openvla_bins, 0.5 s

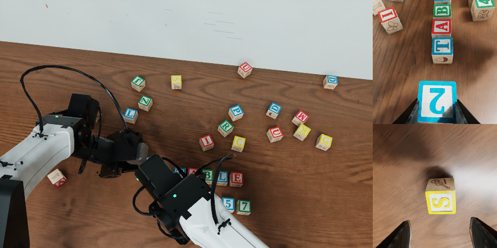R -29 213 682, -12 40 91, 72 67 -20, 49. L -106 95 740, 74 32 59, -7 91 -41, 29. Camera 777, 3 -46 -89

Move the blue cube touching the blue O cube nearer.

126 130 130 127 128 120 136 122 134 130 126 129 131 53
